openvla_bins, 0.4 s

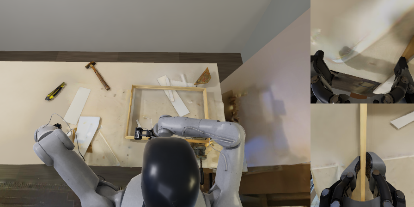R -35 217 1135, -37 42 83, 5 -88 47, 9. L -597 278 1155, -16 46 87, 97 -9 23, 121. Camera 1161, -1 -44 -90

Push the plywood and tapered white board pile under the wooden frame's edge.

128 128 128 128 128 128 0 152 134 125 128 118 106 255
